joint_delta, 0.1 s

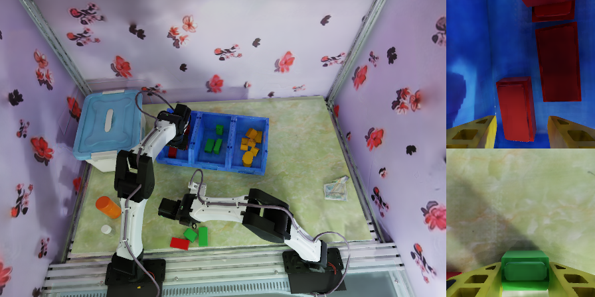R joints 71 128 94 -51 28 78, 215 87 24, 47 -8 -88, -14 -99 1, 31. L joints -19 133 113 -58 -16 -3, 487 186 56, 28 20 -94, -21 -94 -26, 38. Camera -105 -3 953, 53 -2 -85, -6 -100 -2

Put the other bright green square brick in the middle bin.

R503493500495494498469 L500496500489507503499
